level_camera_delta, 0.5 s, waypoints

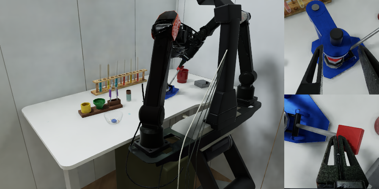R 239 346 1290, -47 84 27, 48 -1 88, 0. L 143 264 1156, -29 51 81, 94 1 33, 43. Camera 501, 0 39 92, 100 0 0

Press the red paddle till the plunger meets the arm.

R507469484502499504550 L509477471501500500501
